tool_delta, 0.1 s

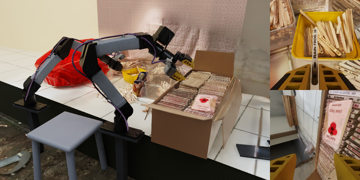R 225 309 949, 80 52 -29, -49 85 18, 56. L -99 507 1628, 65 60 47, 59 0 -81, 8. Camera 614, 0 38 92, 100 0 0

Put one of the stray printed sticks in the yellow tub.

R506502494498501498501 L528487511503507498492
